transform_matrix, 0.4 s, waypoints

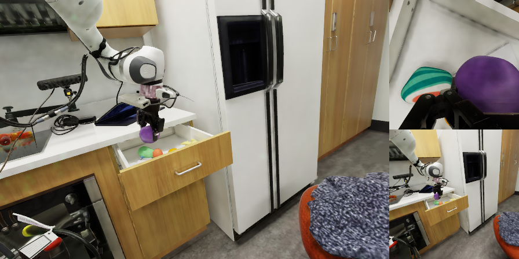R 536 250 137, -19 20 -96, -13 96 23, 68. Camera 186 -446 389, 62 72 -32, 71 -69 -15
matrix: -0.973 -0.135 -0.187 0.536 -0.172 0.964 0.200 0.250 0.154 0.227 -0.962 0.137; gripper: 0.068

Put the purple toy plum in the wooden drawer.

matrix: -0.999 -0.041 -0.024 0.479 -0.042 0.999 0.025 0.230 0.023 0.026 -0.999 0.057; gripper: 0.028
